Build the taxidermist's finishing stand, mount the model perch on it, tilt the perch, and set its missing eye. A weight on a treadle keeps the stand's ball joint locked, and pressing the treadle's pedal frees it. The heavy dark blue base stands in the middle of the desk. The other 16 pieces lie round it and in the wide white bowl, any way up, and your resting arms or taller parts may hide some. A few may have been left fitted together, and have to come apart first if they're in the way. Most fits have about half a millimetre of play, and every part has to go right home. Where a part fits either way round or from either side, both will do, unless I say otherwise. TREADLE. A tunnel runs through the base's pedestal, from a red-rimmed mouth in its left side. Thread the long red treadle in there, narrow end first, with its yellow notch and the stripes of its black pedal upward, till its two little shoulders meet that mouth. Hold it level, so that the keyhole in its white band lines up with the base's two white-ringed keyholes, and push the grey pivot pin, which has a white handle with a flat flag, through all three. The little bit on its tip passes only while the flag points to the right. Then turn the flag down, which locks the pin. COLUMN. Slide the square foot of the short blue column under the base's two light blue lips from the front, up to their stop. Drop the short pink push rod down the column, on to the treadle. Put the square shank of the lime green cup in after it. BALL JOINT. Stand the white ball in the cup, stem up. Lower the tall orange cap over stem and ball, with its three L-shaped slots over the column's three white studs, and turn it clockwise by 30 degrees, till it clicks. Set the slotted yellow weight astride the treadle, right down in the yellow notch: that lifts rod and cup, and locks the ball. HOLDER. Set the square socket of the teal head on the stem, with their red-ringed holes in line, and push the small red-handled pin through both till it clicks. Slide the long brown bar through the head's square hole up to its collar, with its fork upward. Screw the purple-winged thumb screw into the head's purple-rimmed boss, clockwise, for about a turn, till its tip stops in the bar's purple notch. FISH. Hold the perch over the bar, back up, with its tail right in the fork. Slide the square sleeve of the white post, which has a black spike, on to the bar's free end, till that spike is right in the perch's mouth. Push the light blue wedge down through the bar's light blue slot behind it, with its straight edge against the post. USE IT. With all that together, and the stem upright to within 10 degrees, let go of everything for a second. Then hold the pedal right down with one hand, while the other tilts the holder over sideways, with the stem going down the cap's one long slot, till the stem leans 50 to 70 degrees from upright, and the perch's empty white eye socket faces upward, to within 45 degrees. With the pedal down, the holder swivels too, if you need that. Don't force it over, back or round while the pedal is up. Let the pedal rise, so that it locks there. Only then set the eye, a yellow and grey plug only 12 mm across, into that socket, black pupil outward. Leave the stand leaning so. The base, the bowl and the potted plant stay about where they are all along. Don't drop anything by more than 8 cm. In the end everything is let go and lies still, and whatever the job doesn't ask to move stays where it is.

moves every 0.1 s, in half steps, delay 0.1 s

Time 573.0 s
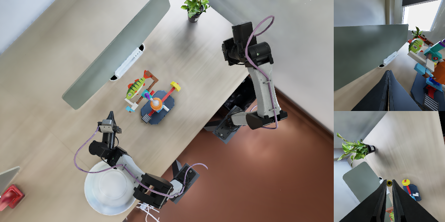C585 R556714336488589544541545420011 L429740270504514599600501496000

R455512523511484468490
R453516522512486469490
R446512521515484469490
R444508519518486472490
R432508515519482474490
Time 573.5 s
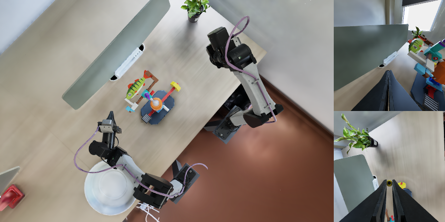C585 R544715335495588548559541431011 L429740270504514599600501496000

R432508515522484474490
R432504515522484477490
R425500510523484478490
R423496506526484478490
R423496503526484481490
